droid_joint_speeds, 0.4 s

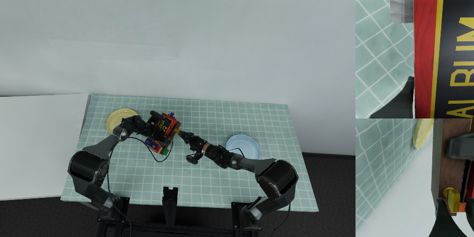R joints 40 93 -35 -18 -37 -108, 299 10 175, 58 76 -30, -17 47 87, 26. L joints -18 90 -55 -36 43 39, 304 104 134, 20 -49 -85, -62 -74 27, 87. Camera -141 30 1025, 53 1 -85, 6 -100 3

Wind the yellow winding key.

[0.02, 0.07, -0.06, 0.03, -0.01, -0.02, 0.73, 0.00, 0.00, 0.00, 0.00, 0.00, 0.00, 0.26]
